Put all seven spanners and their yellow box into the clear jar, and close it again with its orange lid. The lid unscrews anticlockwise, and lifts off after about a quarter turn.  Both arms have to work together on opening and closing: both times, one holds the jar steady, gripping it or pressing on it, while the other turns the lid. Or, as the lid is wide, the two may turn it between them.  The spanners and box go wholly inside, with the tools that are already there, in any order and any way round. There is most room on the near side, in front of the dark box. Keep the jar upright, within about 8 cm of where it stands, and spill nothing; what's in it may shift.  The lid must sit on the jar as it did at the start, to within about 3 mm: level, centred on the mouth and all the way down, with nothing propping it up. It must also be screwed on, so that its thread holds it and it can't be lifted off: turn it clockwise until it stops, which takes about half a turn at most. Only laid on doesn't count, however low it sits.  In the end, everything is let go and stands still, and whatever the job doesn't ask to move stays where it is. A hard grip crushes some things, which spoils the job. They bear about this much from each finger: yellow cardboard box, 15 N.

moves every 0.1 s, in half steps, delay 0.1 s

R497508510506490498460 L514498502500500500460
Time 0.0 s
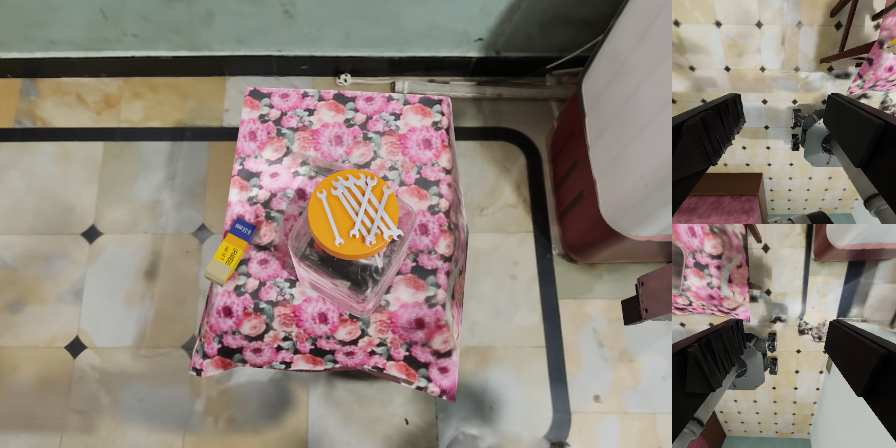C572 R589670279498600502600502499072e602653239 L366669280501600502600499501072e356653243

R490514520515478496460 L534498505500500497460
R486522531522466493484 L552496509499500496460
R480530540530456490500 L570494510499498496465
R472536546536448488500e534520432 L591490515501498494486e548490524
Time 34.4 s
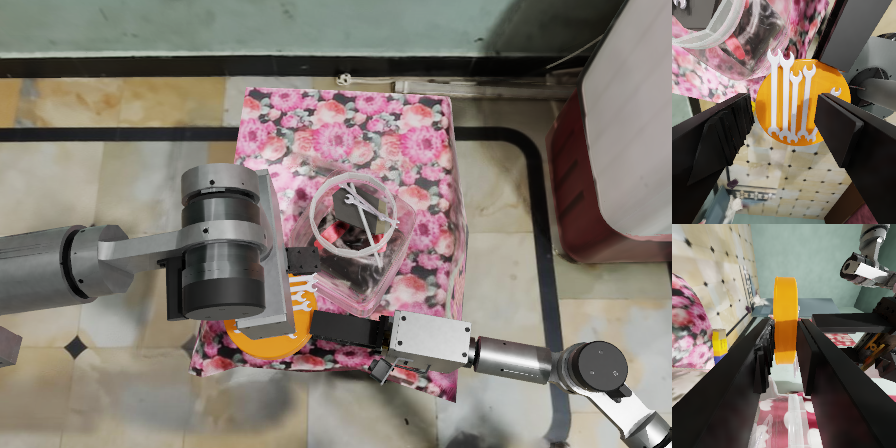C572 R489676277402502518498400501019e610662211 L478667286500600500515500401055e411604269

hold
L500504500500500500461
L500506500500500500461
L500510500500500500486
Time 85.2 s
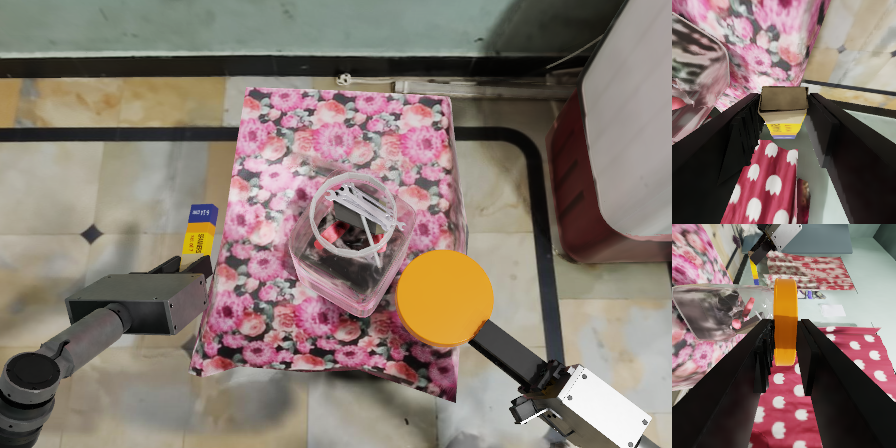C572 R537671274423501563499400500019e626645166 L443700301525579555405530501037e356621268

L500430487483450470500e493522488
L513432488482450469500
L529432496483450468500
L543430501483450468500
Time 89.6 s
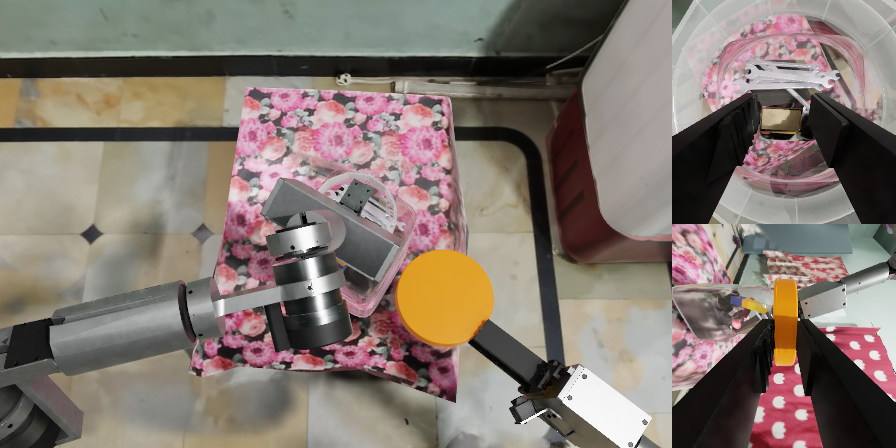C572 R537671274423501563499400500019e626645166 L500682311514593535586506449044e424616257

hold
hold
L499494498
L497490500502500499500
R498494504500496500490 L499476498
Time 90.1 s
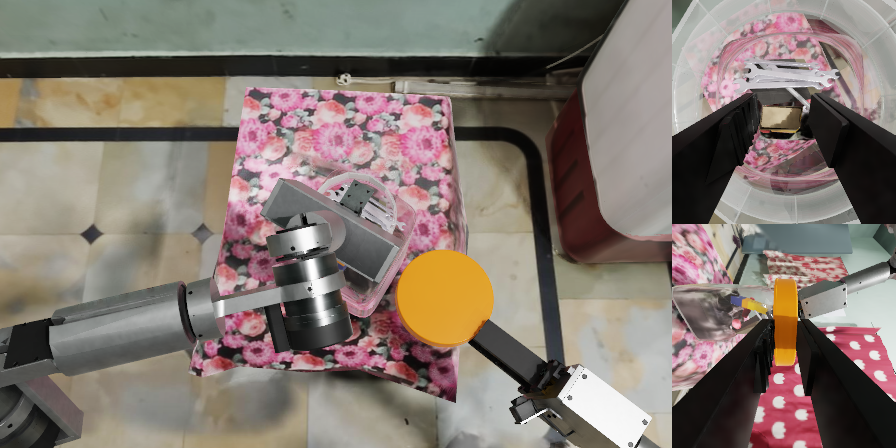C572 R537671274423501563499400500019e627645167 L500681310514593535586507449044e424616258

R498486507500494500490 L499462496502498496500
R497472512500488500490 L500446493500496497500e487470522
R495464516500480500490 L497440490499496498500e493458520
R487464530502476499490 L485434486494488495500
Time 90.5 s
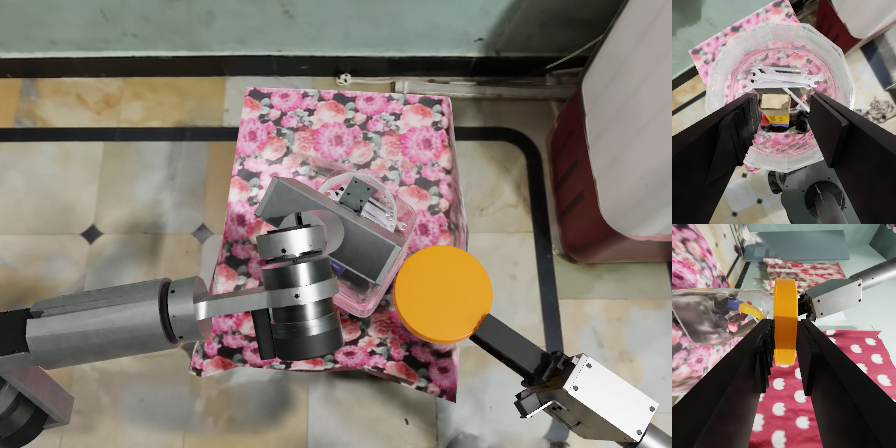C572 R536667276418501558500400502019e631644173 L500672308515592535587505450044e421613261

R478468541502474499490 L476436481486480491500
R466476555502470499490 L458454481478470487460
R457482567502470499490 L449468485474460485460
R455484576503468500490 L438482491470452480481
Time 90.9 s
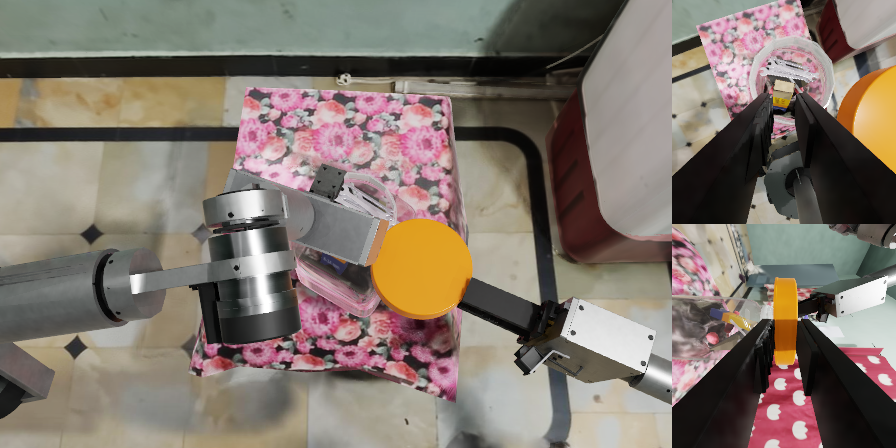C572 R530661285408501539500400502019e636644196 L493661304516595526594493468011e415609266

R451488574503468500490 L436490495470448477500
R451484579503470500490e441512639 L439496498470452480500
R452484576503470500490e427504637 L442496499471456482500
R458494561503476500490 L459498498480468487500
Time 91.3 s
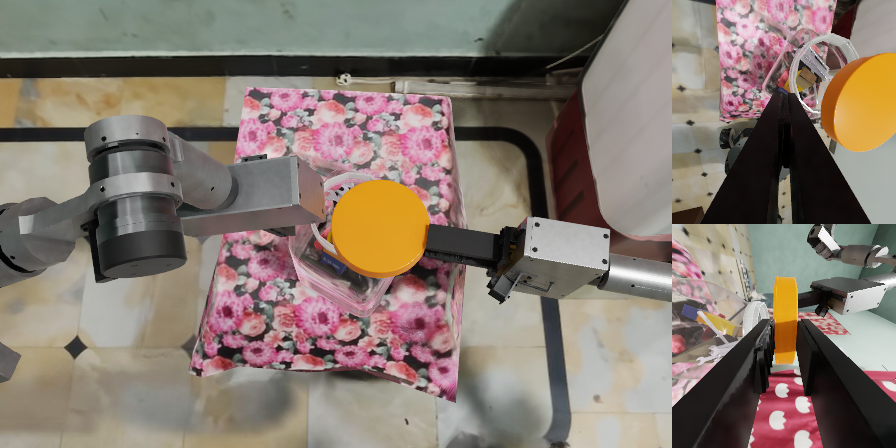C572 R521660300401501516499400501019e627648224 L480658303524596512596475508000e403614270

R468502551501484502490 L474500499488480491500
R477510530501490502490 L489500498494490495500
R486512518
R493512508
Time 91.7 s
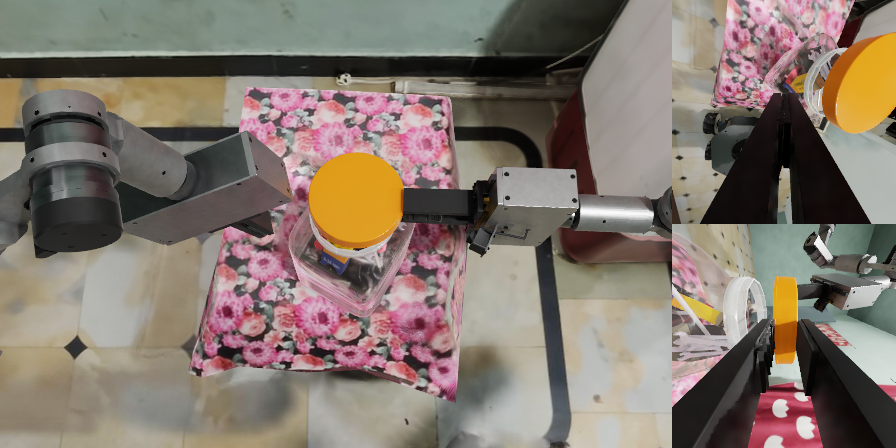C572 R515661309400500505500400500019e615648239 L475658303528596508593471523000e396618271

R497510502
hold
hold
hold
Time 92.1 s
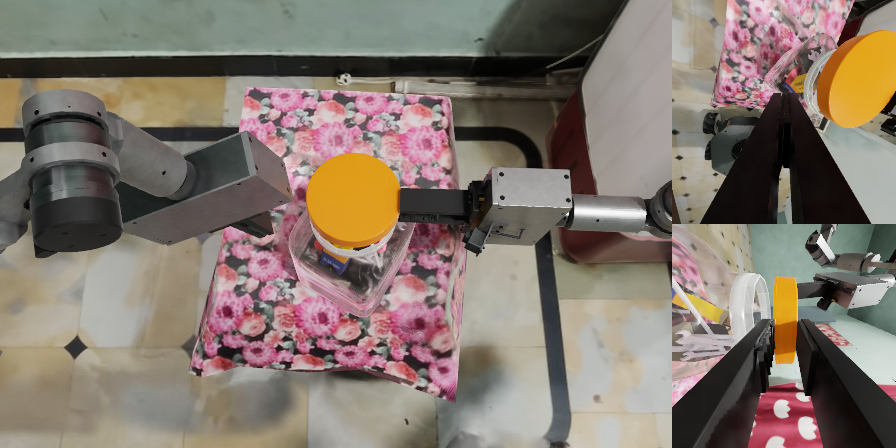C572 R514662310400500505500400500019e613649240 L475658303528596508593471523000e396618271

hold
L503508500
R499500498 L504518502
R499504496 L508536504
R499506496 L514552505
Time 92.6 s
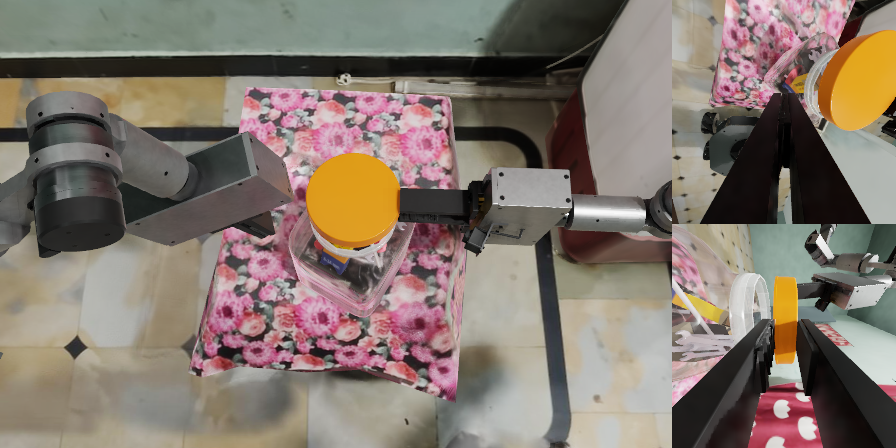C572 R514662310400500505500400500019e613649240 L475661303529595507592470524000e396619270

R499508496 L515562504
R501508494 L515566504
R502506496 L514560502
R500506497e490510493 L512550503
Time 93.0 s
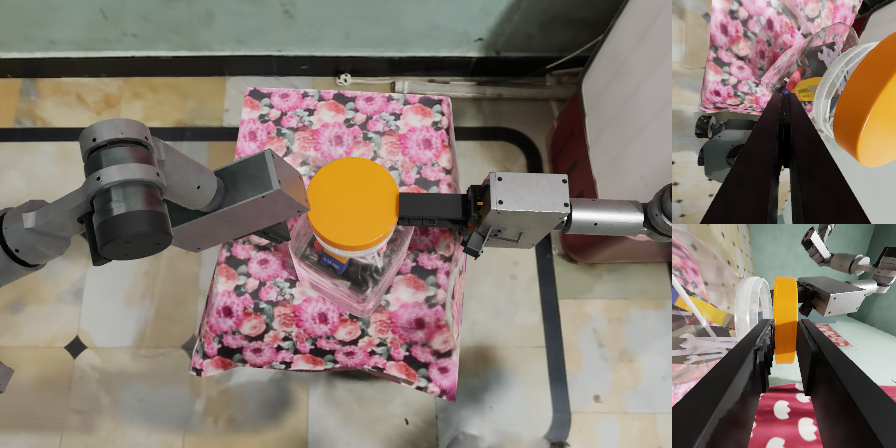C572 R514664309400500505500400500019e613649239 L479673305529595507592470524000e397624268

R499506498e488510494 L511538502
R500506500 L507526500
L504518499
L503512500
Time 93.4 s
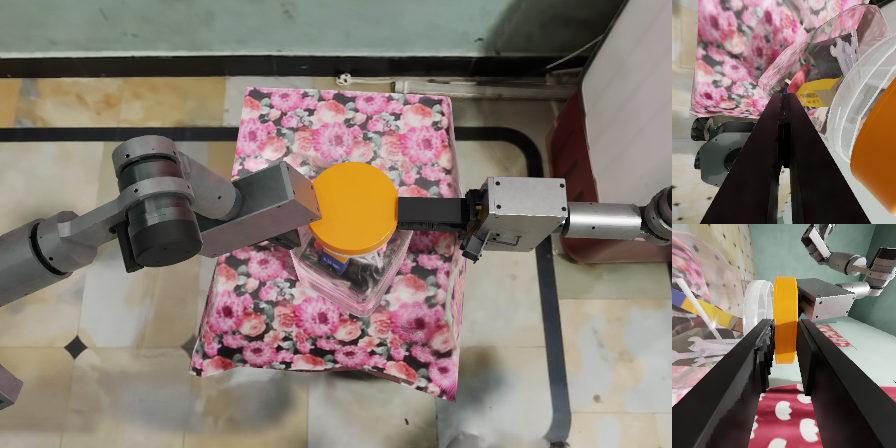C572 R514665308400501504499400500019e612651238 L481680305529595507592470524000e399626266

L501506502
hold
hold
hold
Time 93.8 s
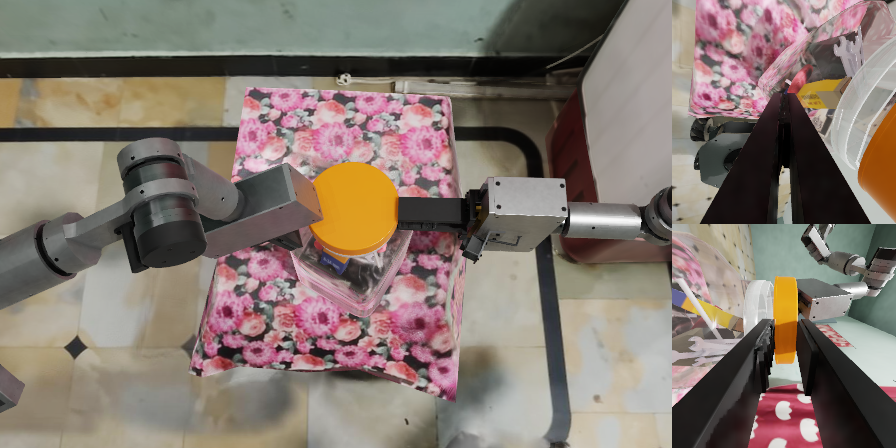C572 R514665308400501504499400500019e612651238 L481682305529595507592470524000e400626266

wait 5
L499506498
L499508498
hold
hold
hold
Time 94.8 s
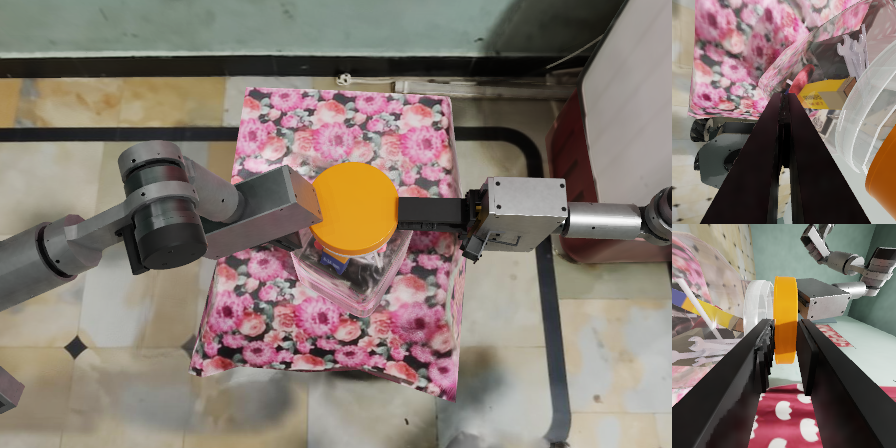C572 R514665308400501504499400500019e611651238 L481682305529595507592470524000e399627266

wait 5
R504502502499500506490
R510506503500500513490
R507510502501500512490 L500502500
R503512500499500508490
R501510502
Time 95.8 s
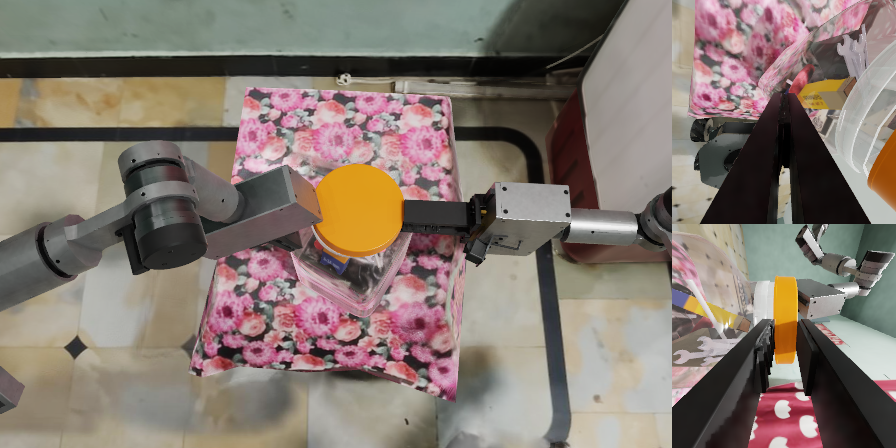C572 R516667308400494504506400500019e609652239 L481682305529595507592470524000e399627266

R500506500
R497502500
R493502500
R493500500
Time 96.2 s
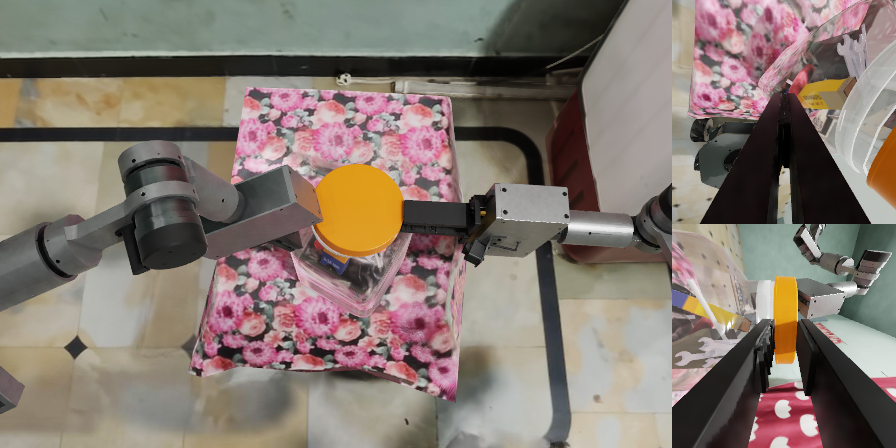C572 R515668308400492505508400501019e607653239 L481682305529595507592470524000e399627266

R493500500
Re489506496
Re492506496
R500498500501500494490
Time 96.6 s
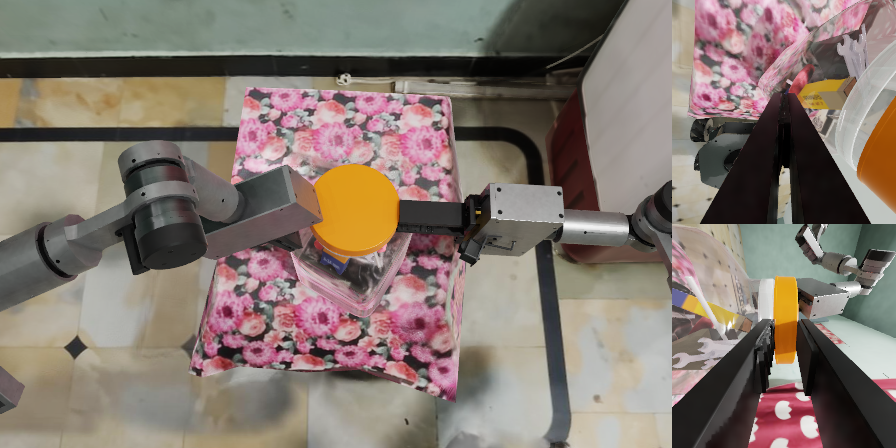C572 R514669308400493504507400500019e606653239 L481682305529595507592470524000e399627266

R500500500500500490490
R499500498500500490490
R499500498500500490490
R500500500501500494490 L500502500
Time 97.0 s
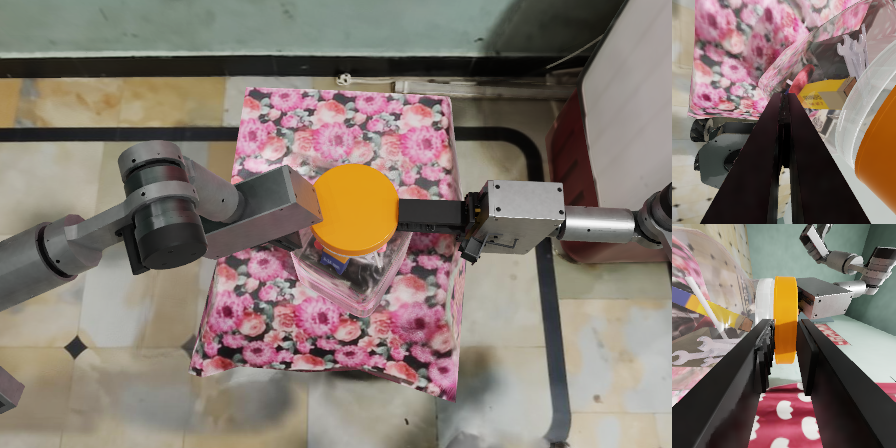C572 R514668308400498505502400501019e608652238 L481682305529595507592470524000e399627266

R503502500
hold
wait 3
R500504500
R500508500
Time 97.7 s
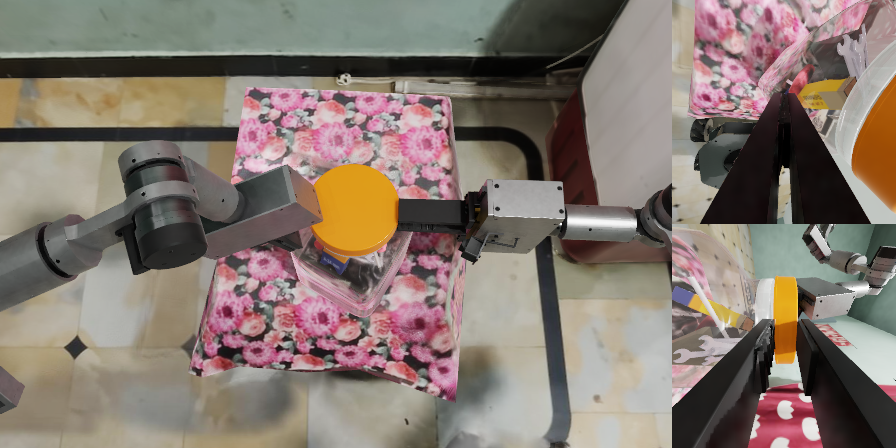C572 R514668308400500505500400500019e609652238 L481683305529595507592470524000e399627266

R500514500
R500516500
R500512500
R500510500
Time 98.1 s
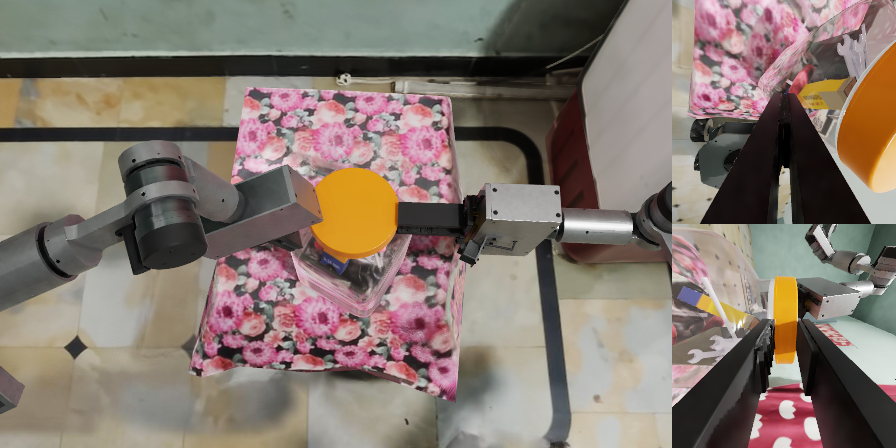C572 R514671308400500505500400500019e608652238 L481683305529595507592470524000e399627266

R500508500
R500506500
R500504500
hold
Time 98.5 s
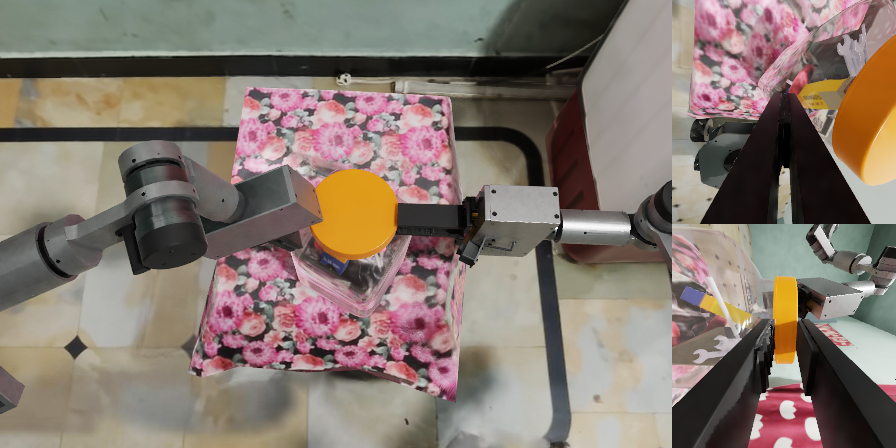C572 R514672308400500505500400500019e607653238 L481683305529595507592470524000e399627266

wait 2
R500502497499504498490
R500500497499508498490
R501502494500512500490
R500502493500514500490
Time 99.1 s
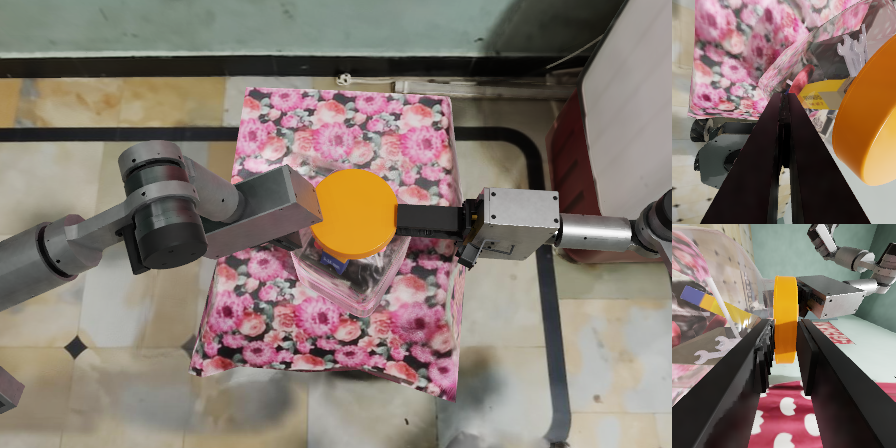C572 R514672308400500509500400500019e609654235 L481683305529595507592470524000e399627266

R500502490500518500490
R498500487500520500490
R497500482500524500490
R496500481500528500490
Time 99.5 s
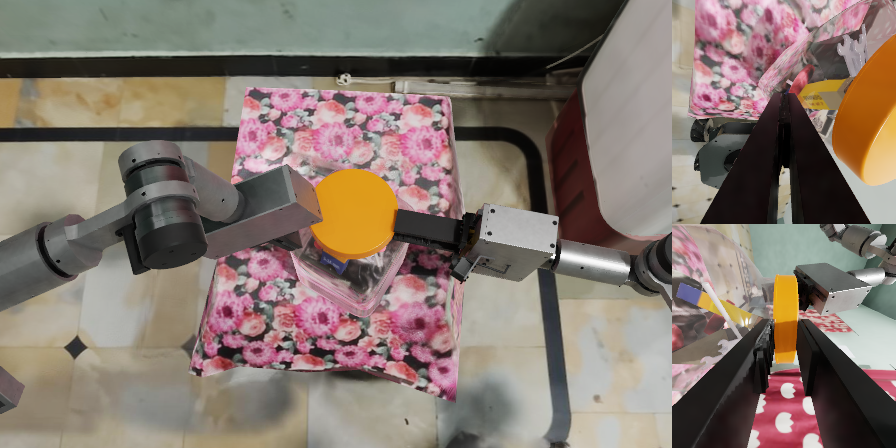C572 R514672306403500523500400500019e614656224 L481683305529596507592470524000e399627266

R493500480498530501490
R494504482498532501490
R492502479500530500490
R491502482500530500490
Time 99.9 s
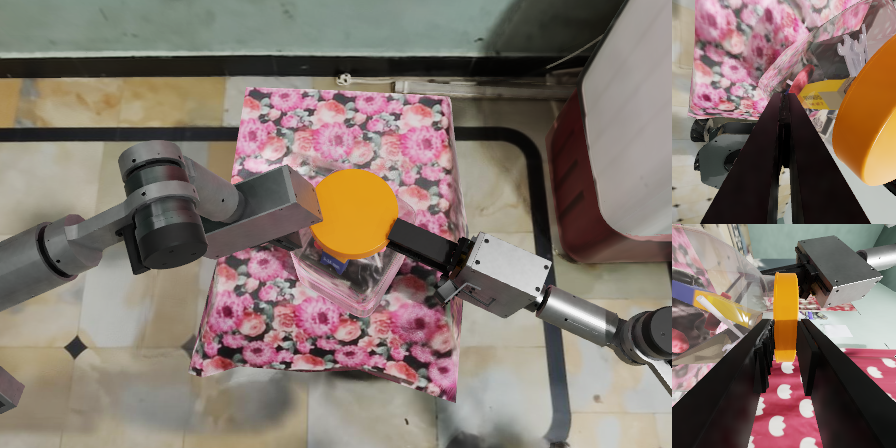C572 R512672304411500546500400500019e616659209 L481683305529596507592470524000e399627266

R490500480500528500490
R490502483498530501490
R488500484498530501490
R485500486498530501490e517494520
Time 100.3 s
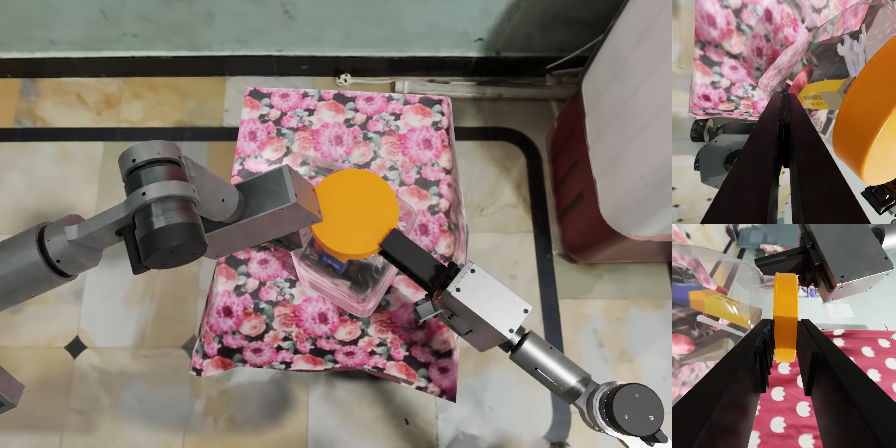C572 R511672301425500566500400500019e615661199 L481683305529595507592470524000e399627266

R485500486502528499490
R483498488500526500490
R486498491500524500490
R487500492500520500490
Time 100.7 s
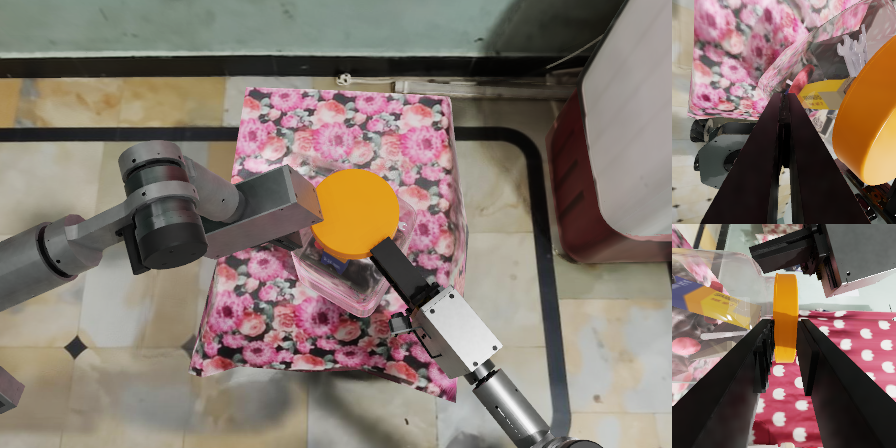C572 R508672299441500581500400500019e613663199 L481683305529595508592470524000e399627266

R490500493498518501490
R491500494498514501490
R492500496500514500490
R492500496500516500490
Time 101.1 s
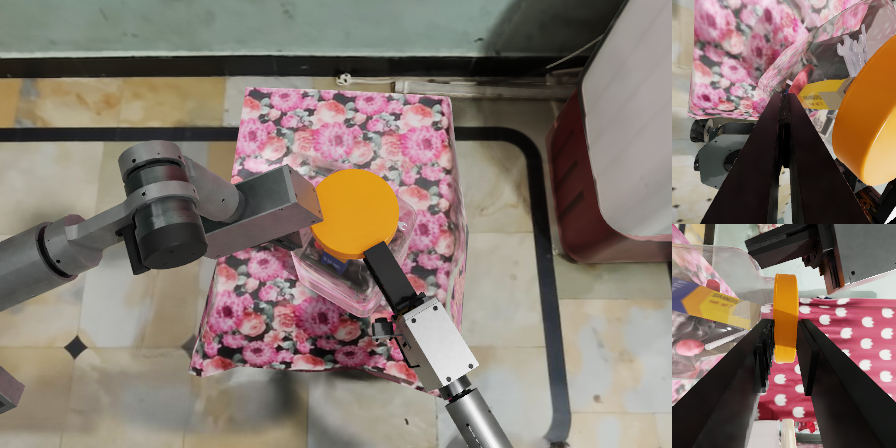C572 R507672298452500588500400500019e603666194 L481683305529595508592470524000e399627266

R490500497500516500490
R489500496500514500490
R489498496498514501490
R492500499500516500490
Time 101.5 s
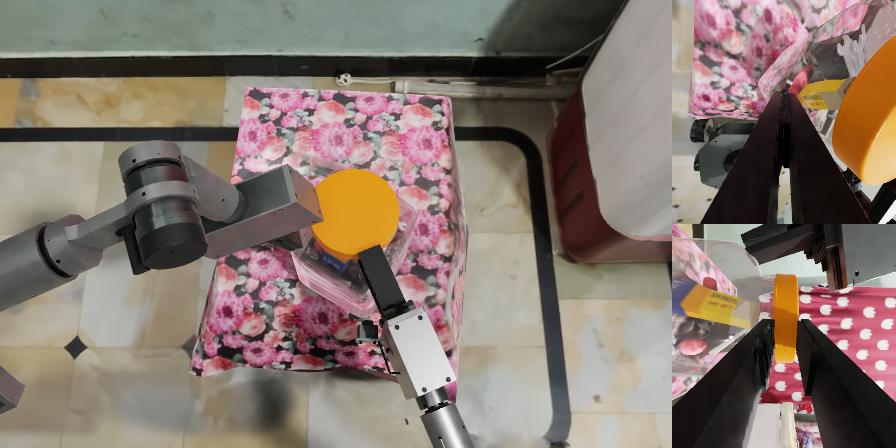C572 R505672297463500593500400500019e594668190 L481683305529595508592470524000e399627266

R490500497500516500490
R490500497500516500490
R490500497500514500490
R490500497500514500490
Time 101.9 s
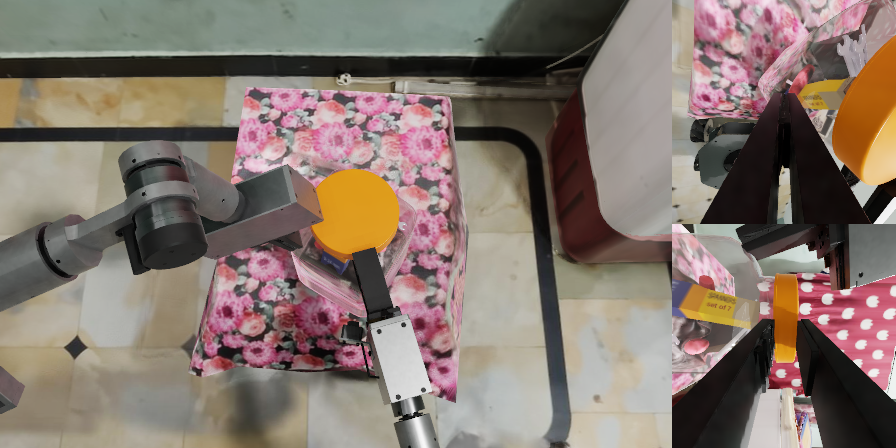C572 R504672297475500597500400500019e584670187 L481683305529595508592470524000e399627266

R492500499500514500490
R492500499500514500490
R493498500500510500490
R493500500e489502516
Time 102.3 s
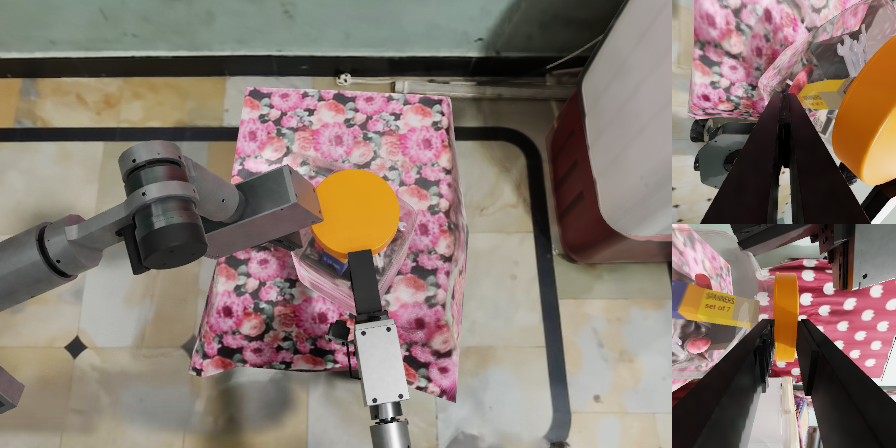C572 R502672297484500599500400500019e576670186 L481683305529595507592470524000e399627266

Re499502516
hold
hold
hold
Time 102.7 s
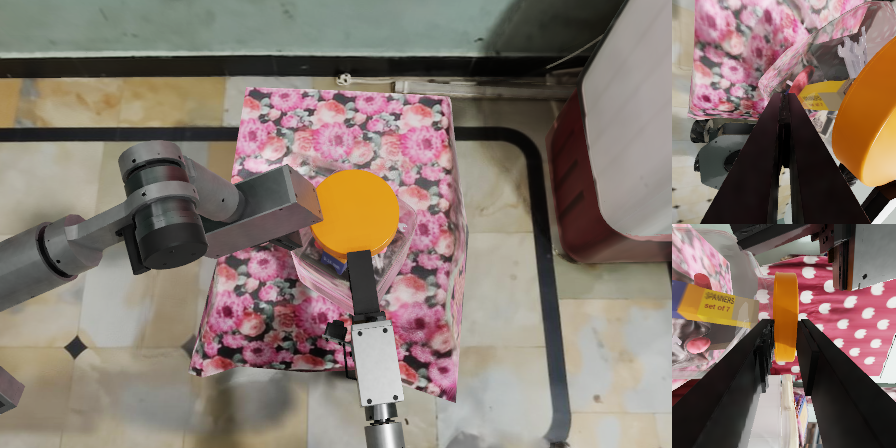C572 R502672297487500599500400500019e574670187 L481683306529595508593470523000e399627266

R500500500500500500514
R501500502500500500514
R500500500500500500506 L499498498
L497494500
R500500497e508502511 L490484497
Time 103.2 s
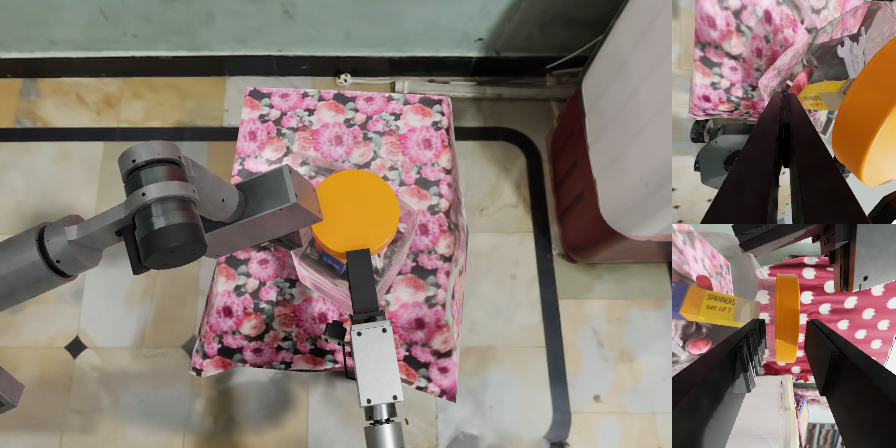C572 R502672297486500599500400500034e575670188 L481682305529595508593470523000e399627266

R501500494e510502513 L485476496
R501496482 L474462492500500500540
R504496472 L460450490500500500540
R507496455500500500538 L454448492500500500540
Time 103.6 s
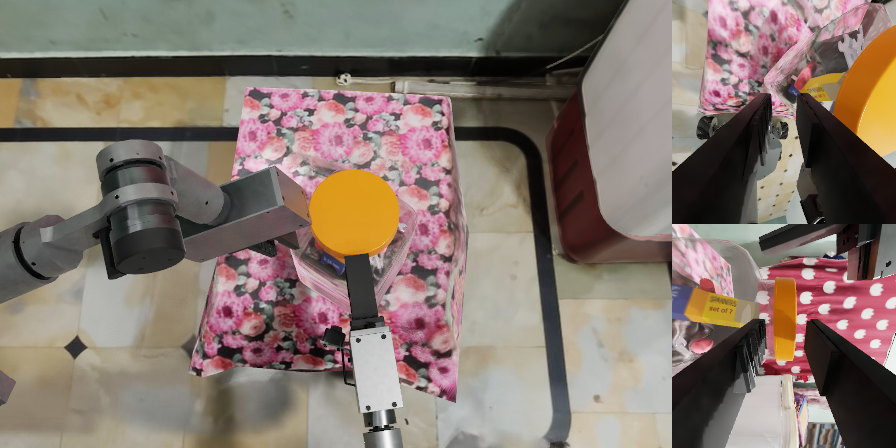C572 R502672294486500599500400500034e576670188 L477677303528596507593471523031e396626267

R509494441500500500538 L450446490502500499532
R509494438500500500513e525496476 L462460493502500499515
R509494441e524496482 L478476497
R505494456 L489488498
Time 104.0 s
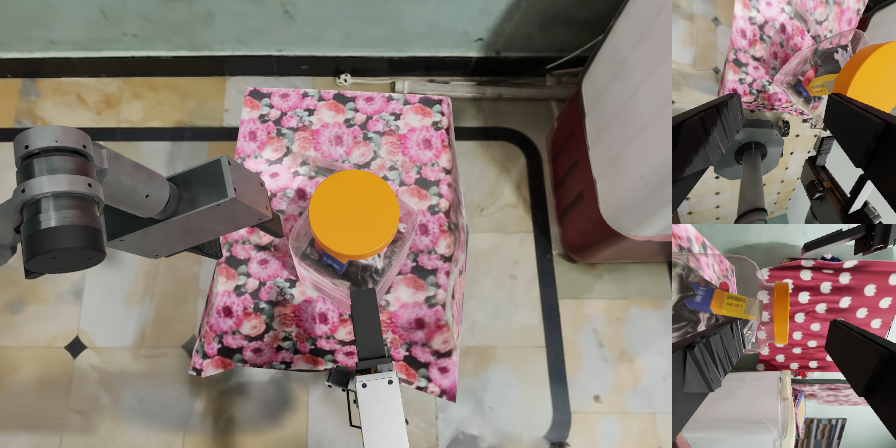C572 R503670282487500599500400500072e580669182 L468667301528596508593471522072e389625269

R504496472 L497496500
R502498486
hold
hold
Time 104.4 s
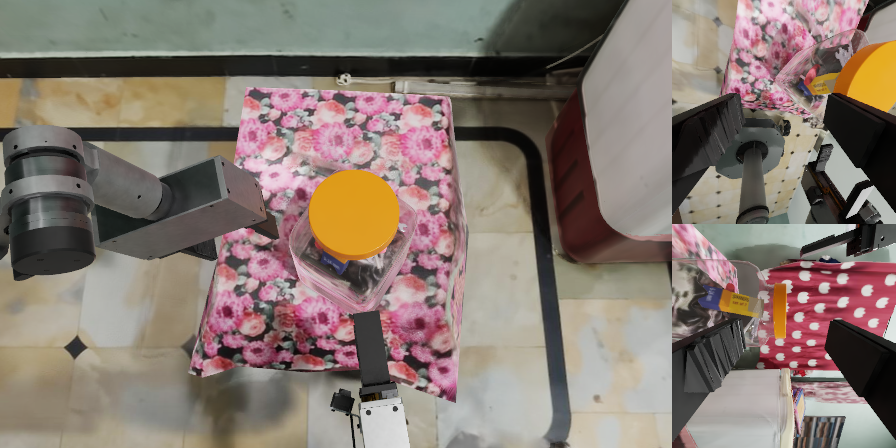C572 R504670277486500599500400500072e582669179 L467666301528596508593471522072e388625269

hold
hold
hold
hold
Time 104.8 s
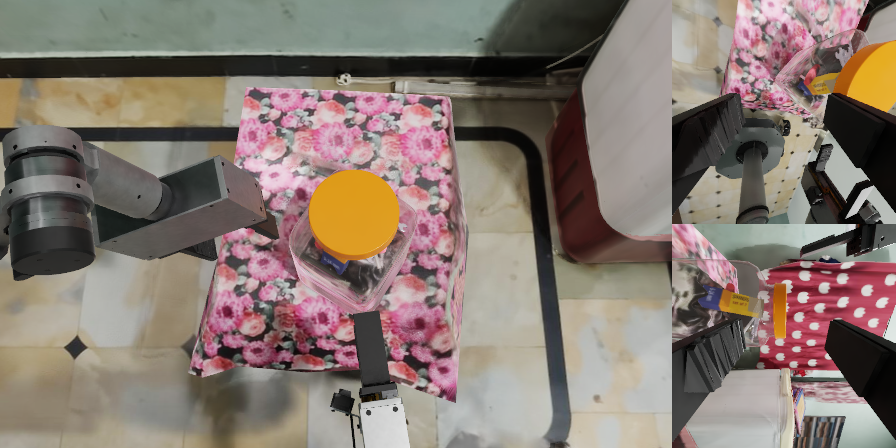C572 R504670277486500599500400500072e582669179 L467666301528596508593471523072e388625269

hold
hold
hold
hold
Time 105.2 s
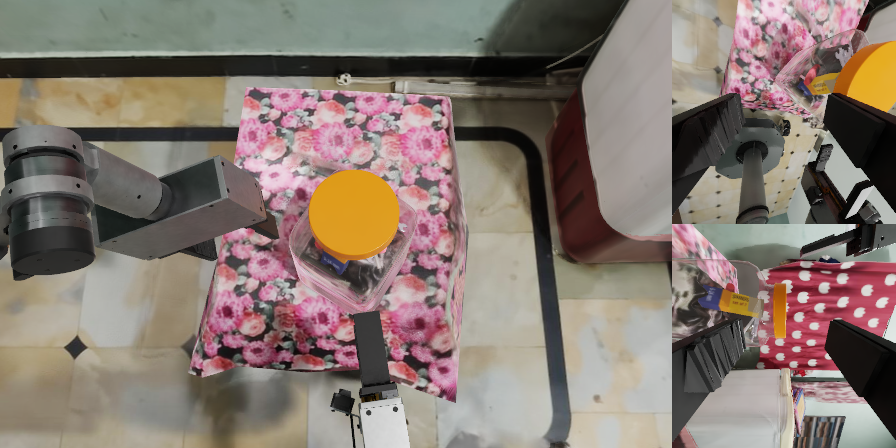C572 R504670277486500599500400500072e582669179 L467666301528596508593471523072e388625269

hold
hold
hold
hold
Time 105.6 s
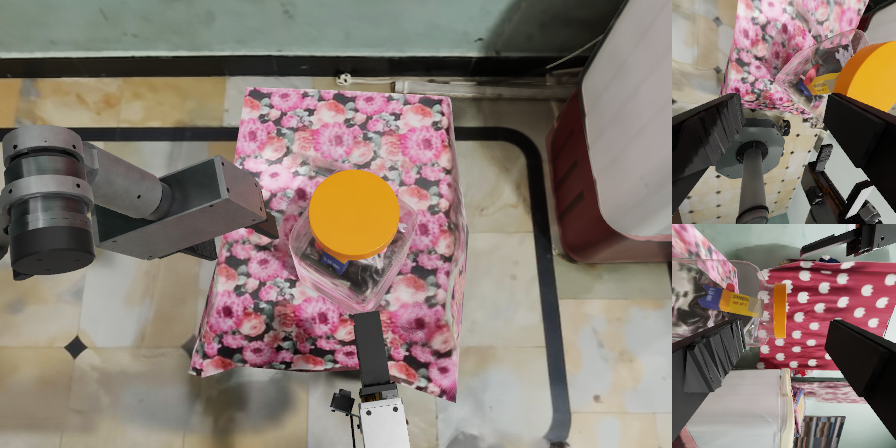C572 R504670277486500599500400500072e582669179 L467666301528596508593471523072e388625269

done
